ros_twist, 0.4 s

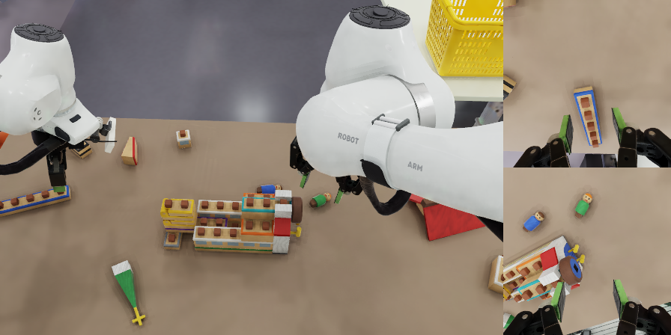R 453 -138 171, 0 6 -100, -43 -90 -6, 62. L 529 403 75, -9 23 -97, -94 -34 1, 52. Camera 12 -32 778, 62 3 -78, 4 -100 0

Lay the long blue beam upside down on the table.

right_twist: {linear: {x: 0.001, y: 0.001, z: 0.006}, angular: {x: -0.09, y: 0.00, z: 0.11}}
right_gripper: {position: 0.063}
left_twist: {linear: {x: 0.003, y: 0.025, z: -0.021}, angular: {x: 0.01, y: -0.01, z: 0.01}}
left_gripper: {position: 0.052}
